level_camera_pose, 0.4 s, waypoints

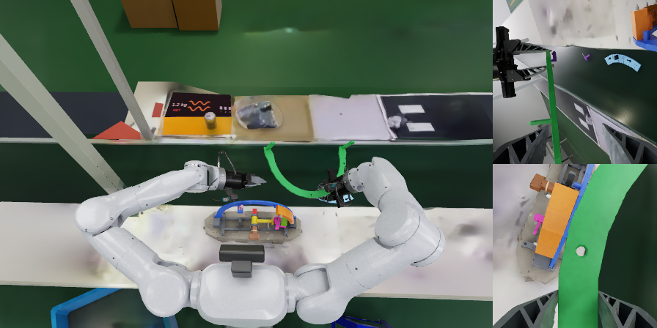R 254 1005 492, -53 83 15, -21 -30 93, 26. L 32 944 517, 89 42 14, -45 86 26, 39. Camera 1317, -2 85 53, 100 2 0
R563751373447583515479470593026 L508736379589542514455586526039

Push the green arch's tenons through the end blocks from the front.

R549750376439577521497472596000 L508736379589542514455586526040
